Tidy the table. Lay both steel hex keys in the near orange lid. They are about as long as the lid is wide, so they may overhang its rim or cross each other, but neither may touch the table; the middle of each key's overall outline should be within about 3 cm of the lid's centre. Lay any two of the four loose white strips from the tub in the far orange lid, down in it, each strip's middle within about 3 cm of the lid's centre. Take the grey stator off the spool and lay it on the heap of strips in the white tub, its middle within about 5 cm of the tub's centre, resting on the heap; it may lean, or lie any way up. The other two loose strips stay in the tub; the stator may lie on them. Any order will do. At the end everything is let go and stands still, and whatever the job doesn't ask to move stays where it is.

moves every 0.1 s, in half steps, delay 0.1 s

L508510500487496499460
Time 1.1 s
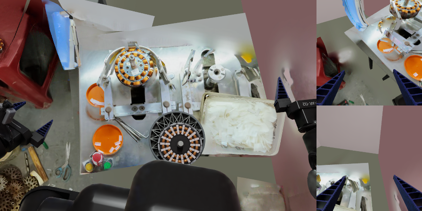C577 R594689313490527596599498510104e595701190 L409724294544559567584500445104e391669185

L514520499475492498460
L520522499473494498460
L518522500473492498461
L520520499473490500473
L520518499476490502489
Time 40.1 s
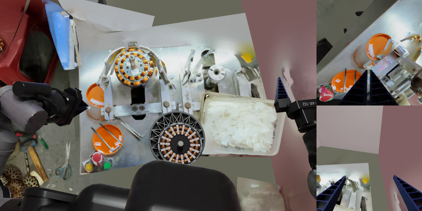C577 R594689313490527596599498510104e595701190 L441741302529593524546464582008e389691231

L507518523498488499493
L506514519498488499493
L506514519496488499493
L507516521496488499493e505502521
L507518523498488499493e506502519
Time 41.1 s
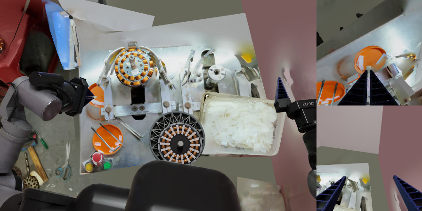C577 R594689313490527596599498510104e595701190 L444749313525593526526468591008e395696238

L507518523496488499493
L506514517498490499493
L504518516498490500493
L504522516498490500493
L505520513498492499493
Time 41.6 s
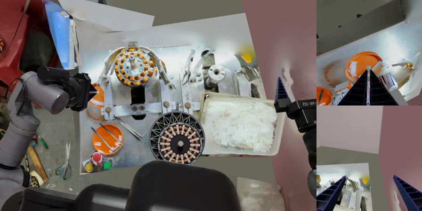C577 R594689313490527596599498510104e595701190 L445753317522594526516470594008e398698242

L504512507498496499514
L500504502500500500508
L500500500500500500505
hold
hold
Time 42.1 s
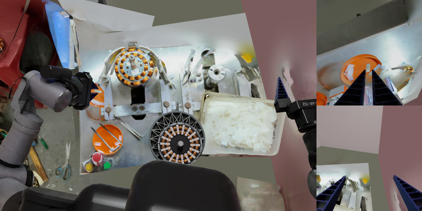C577 R594689313490527596599498510104e595701190 L445755319522594526514470594016e399699243

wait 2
L498488492
L496474482
L490442494506512501522
L487416505510524500522
L486402511515526501513
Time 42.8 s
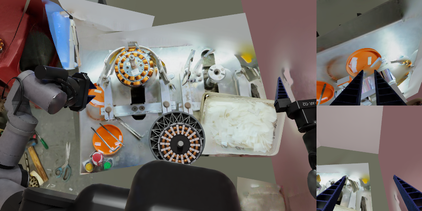C577 R594689313490527596599498510104e595701190 L444747317524593526519469593030e396696243

L490402509515528503500
L499404504515530503500
L502404501515528501500e463438519
L517408504510528500500e470432530
L529414512508528500500
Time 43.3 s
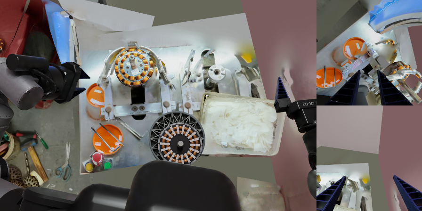C577 R594689313490527596599498510104e595701190 L444725317530591529540460582038e389685246

L548430520505530497500
L557444526503530497500
L537470516502516500500e505462540
L512488506e494472510
hold
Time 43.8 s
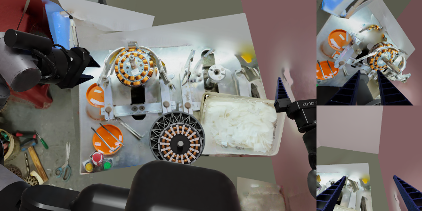C577 R594689313490527596599498510104e595701190 L454709321538589526557456569038e390674259

hold
hold
L508504500500504498500e503502503
L525506500500512498500e511508512
L552508502503522495500e524516525
L580510500504534493500e537522537
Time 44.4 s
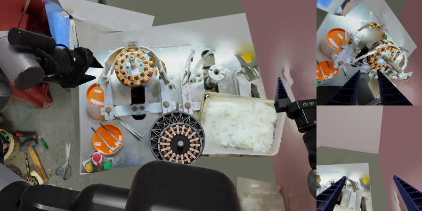C577 R594689313490527596599498510104e595701190 L456710321539589524559456567038e390674260

L606514496506544492500e550524548
L629512489510554491500e565522557
L647510478515562492500e578518562
L658508465518570496500e593510567
L667506449522578499500e606498568
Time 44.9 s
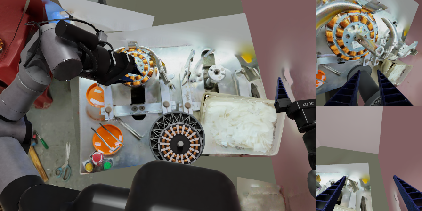C577 R594689313490527596599498510104e595701190 L489713317554584508580446526038e407679274

L666506435527582500500e615486564
L657510423530586503500e622476556
L643514416533588509500e626464549
L624520414538586512500e627454536
L602526417540584513500e620450523
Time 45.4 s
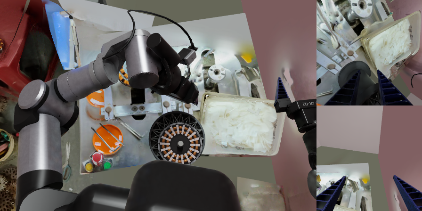C577 R594689313490527596599498510104e595701190 L529716297549586489572453449038e437675288

L579532424539580518500e615448510
L560532439539574518500e605446500
L541532456537566518500e591450493
L526532471535556517500e577456486
L519526483528544516500e562464486
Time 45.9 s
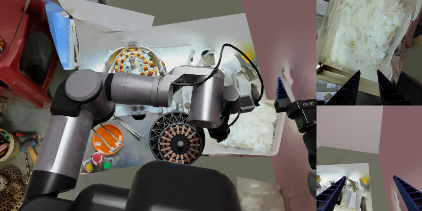C577 R594689313490527596599498510104e595701190 L545724281530595491528483406038e462663290

L510518491521532512500e546474487
L506510499514518507500e525484492
L503504503507506503500e511494495
hold
hold
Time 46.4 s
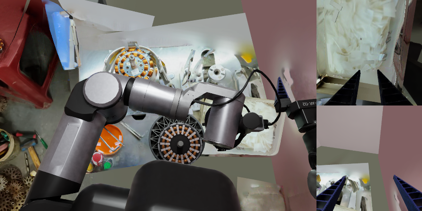C577 R594689313490527596599498510104e595701190 L548728278521598501504500400038e472658287

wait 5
L502502500
L504504499
L503506497
L504508499
L502508500
L501508498e502488500
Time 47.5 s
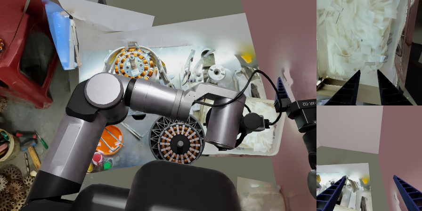C577 R594689313490527596599498510104e595701190 L549729278521598501504500400038e473658287

L503510497e504486499
L502508501
L502508500500498500500
L503506497
L502506500
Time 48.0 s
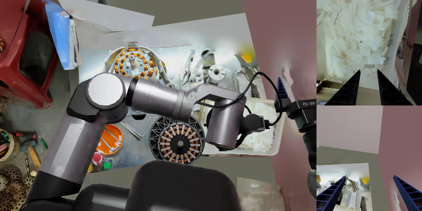C577 R594689313490527596599498510104e595701190 L549731278521598501504500400038e474657287

L500508498
L500510498
L501510498e504490499
L501508498e504486499
L500506502
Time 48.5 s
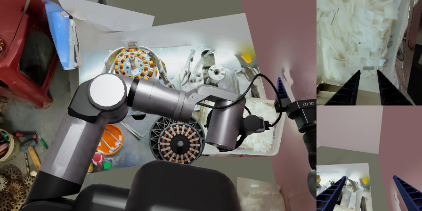C577 R594689313490527596599498510104e595701190 L550732278521598501504500400038e474657287

L500508500
L500506500
L500508498
L500508498
L500510498
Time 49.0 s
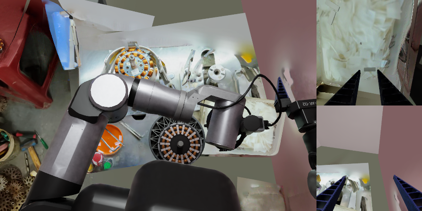C577 R594689313490527596599498510104e595701190 L550734278521598502505501400038e474656287

L500510498
L500510498e504490499
L500508498e504488499
L498508500
L500500500
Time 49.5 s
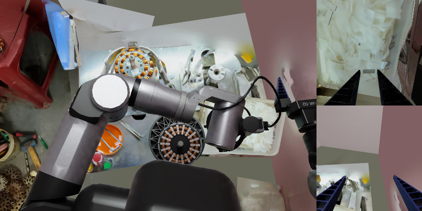C577 R594689313490527596599498510104e595701190 L550735278521598501504500400038e475655287

hold
hold
hold
L500502498500500500480
L500502498500500500480
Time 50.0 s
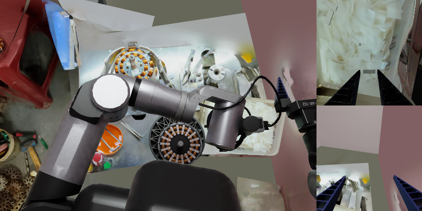C577 R594689313490527596599498510104e595701190 L550735278521598501505500400034e474654287

L496468507497496486488
L494434518494490475493
L485418522491488469493
L478422511488492468493
L463426509486494468490
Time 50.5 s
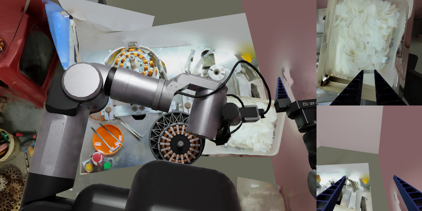C577 R594689313490527596599498510104e595701190 L549724281535594500510496401025e463652291

L456428504486498468490
L445434501486500468504
L439438496486500468500
L435444493489498470500
L434446491488496468500
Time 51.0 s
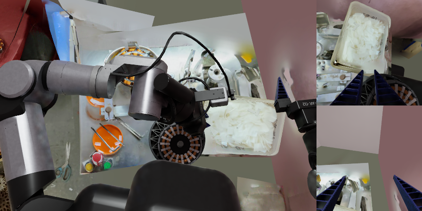C577 R594689313490527596599498510104e595701190 L534705283562578490510480403025e428652291

L434450489490494467500
L436452488493490469500
L438452481496486472500
L441454475496482474500
L464474479499490486500
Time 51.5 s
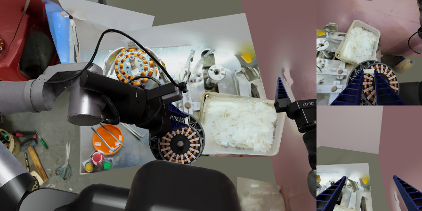C577 R594689313490527596599498510104e595701190 L518691280582557492512470405025e399652277

L489496490
hold
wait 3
L481522523491488504500e491498490
L425584577469462517500e474492467
L341662627447430535500e456480444
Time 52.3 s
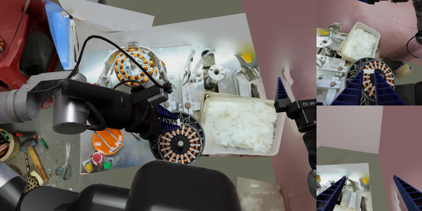C577 R594689313490527596599498510104e595701190 L512694282583556497520465409025e391649269

L251712632435410546500e453468429
L329634570459442528500e471478455
L306624539466444530500e477474456
L260628521463434535500e479466452
L275610505469444534500e484468458
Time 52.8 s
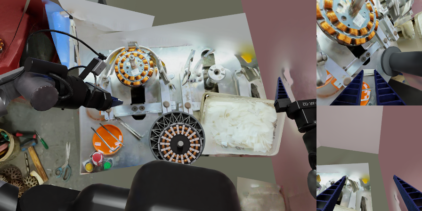C577 R594689313490527596599498510104e595701190 L462732304559580512576450458025e383643257

L408540495487478513500e494486485
L481508498
hold
hold
hold
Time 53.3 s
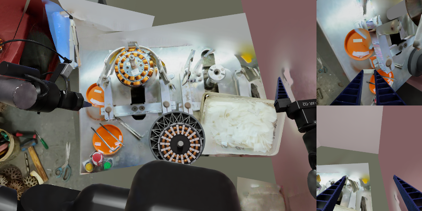C577 R594689313490527596599498510104e595701190 L443741304548587513587456477025e381640252

L500508508504506501500
L502518516509512502500
L503522520511514504500
L503520520511514504500
L502514516509510502500
L502516516509510502500
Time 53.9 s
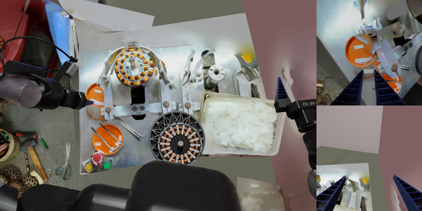C577 R594689313490527596599498510104e595701190 L443745307548587515585459465025e382644254

L503520520509512502500
L503522520509514502500
L499522521511514504500
L500516516509510504500
L501518512507508503500
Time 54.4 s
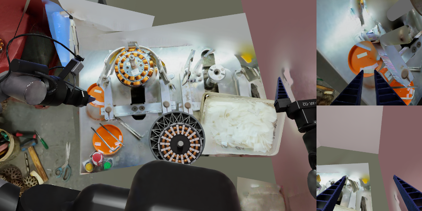C577 R594689313490527596599498510104e595701190 L444750312548586516581465452025e383649257

L500524510504508501500
L499520506
L499510502500500502514
L498504500502500501508
hold
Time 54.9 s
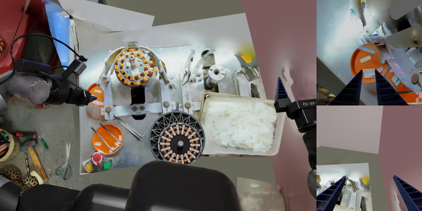C577 R594689313490527596599498510104e595701190 L444754314547587517579468447031e384653259

hold
hold
hold
hold
L499488494
L498474490
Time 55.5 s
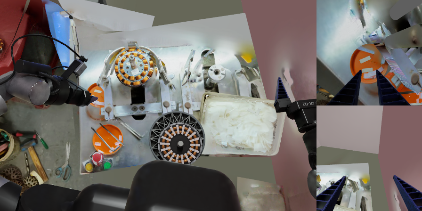C577 R594689313490527596599498510104e595701190 L444754314547586518579468447033e384651258

L486448476
L477428462
L470420458
L473422455
L484454475
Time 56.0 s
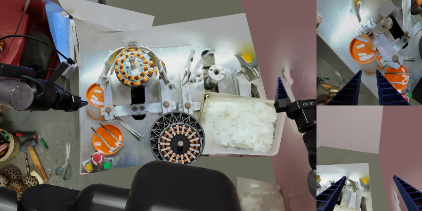C577 R594689313490527596599498510104e595701190 L438738306547586518579468447033e381637250

L496488493
hold
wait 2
R488502503498496500500e503500505
R453506509496484499500e508498519
R405512514491466498500e515496538
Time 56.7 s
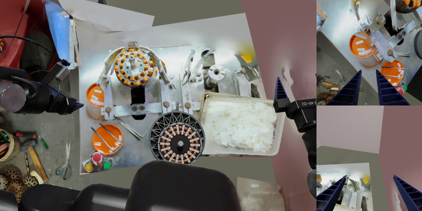C577 R592690313488527595599499513104e596700192 L437735303547587518579468447033e381632247

R363516509488448494500e523492556
R335516495486436491500e526486570
R321516474485426487500e529480580
R323516445486418483500e528472586
R339516418487414480500e526464584
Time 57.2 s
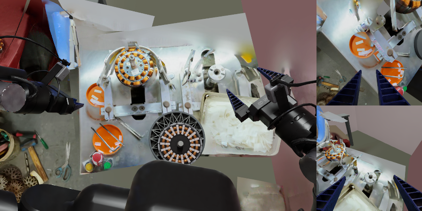C577 R552694309443541571577496564104e602697207 L437735304547586518579468447033e381632247

R365516396489412478500e523458583
R399514384490414476500e520452577
R432512382493422477500e518452568
R461508392494432481500e513454557
R483504409492444485500e508460545
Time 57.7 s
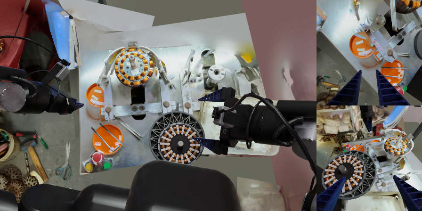C577 R524697281420559511511495599104e607687225 L437735304547586518579468447033e381632247

R497500433495458489500e506468534
R501500461498476492500e505478519
R501502485499490496500e502490508
hold
hold
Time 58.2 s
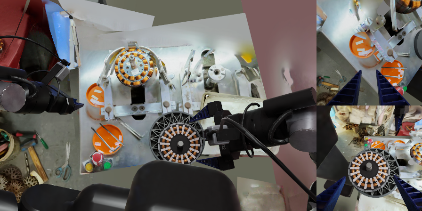C577 R523698269424564489484498599104e608681232 L437735304547586518579468447033e381632247

hold
hold
R487510497498498500460
R474522496496496501460
R470524495496498501460
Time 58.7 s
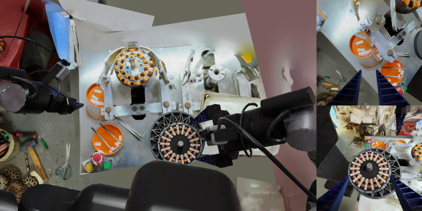C577 R522698268425565488483499599090e608681232 L437735304547586518579468447033e381632247

R474520496498500500463e497500505
R476516495500500500475e500498502
R481516496500500500490
R481514496
R483512496
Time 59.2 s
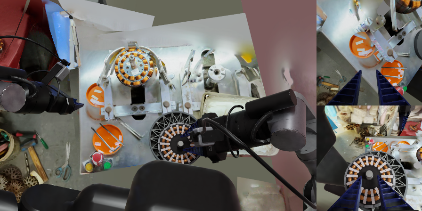C577 R516704267424564487483500598034e606683233 L437735304547586518579468447033e381632247

R491508496500500500466
R496502499500500500466
R498500500500500500481
R498500499500500500485
R498500499500500500485
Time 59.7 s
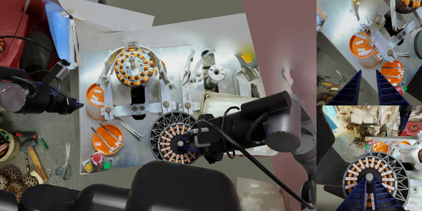C577 R514705267425564487482500598016e606683234 L437735304547586518579468447033e381632247

R498500499500500500485
R500484500
R500468500
R496438501
R495416505
R523420528509508494490
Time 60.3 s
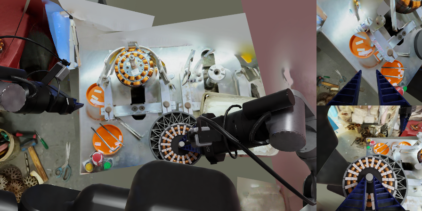C577 R515698266426565485482502598016e606679237 L437735304547586518579468447033e381632247

R549430552514518482490
R559432567513522476490
R554428564509520477490e514396525
R552430566509520475490e509390522
R555430567511520475490
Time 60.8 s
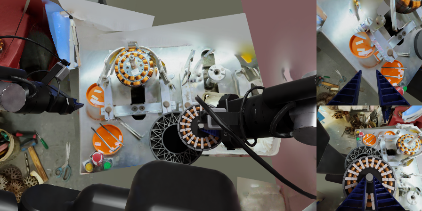C577 R528683278439579500497497600016e609661244 L437735304547586518579468447033e381632247

R528454541507510486490
R506478517e500474500
R494492501e503490495
R497490505
R495490505
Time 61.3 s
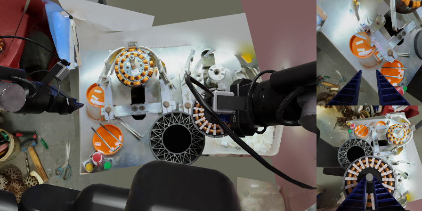C577 R533677284447585505502495600016e609649246 L437735304547586518579468447033e381632247

R495490505
R497492505
R499494502
R499496502
hold
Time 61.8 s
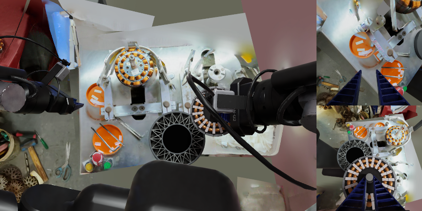C577 R533676285446584506503494600016e609649246 L437735304547586518579468447033e381632247

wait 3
R512524507499502496490e506506490
R545588518496508484490e518516473
R590666516491514471490e530528452
R619704489485510462490e535532439
R614688461484504465490e528524442
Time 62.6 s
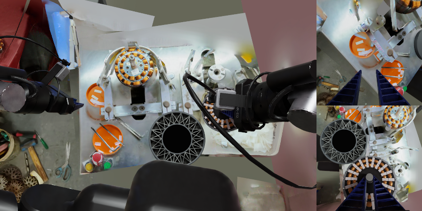C577 R545697289458590509508494599016e613652240 L437735304547586518579468447033e381632247

R576626458486500476490e517514459
R531554472492498492490e508506482
R504512491
R503504495
R503504495
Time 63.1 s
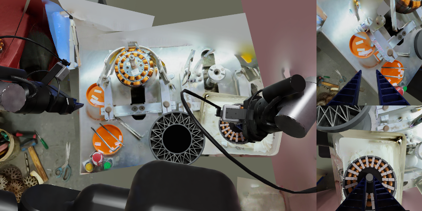C577 R558718284470595503508500600016e616655233 L437735304547586518579468447033e381632247

R503502495
R503502495
R503502495
hold
hold
hold
